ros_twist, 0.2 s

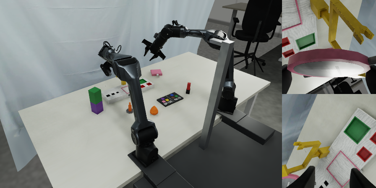R 442 -71 240, 57 13 -81, -69 -46 -56, 37. L 501 86 193, 40 -62 -67, 87 3 49, 83. Camera -481 634 722, 69 -48 -54, -58 -82 0

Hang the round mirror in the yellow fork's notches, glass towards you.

right_twist: {linear: {x: 0.000, y: 0.001, z: 0.001}, angular: {x: -0.01, y: 0.00, z: 0.00}}
right_gripper: {position: 0.038}
left_twist: {linear: {x: -0.105, y: -0.212, z: -0.087}, angular: {x: 0.11, y: -0.38, z: -0.89}}
left_gripper: {position: 0.070}
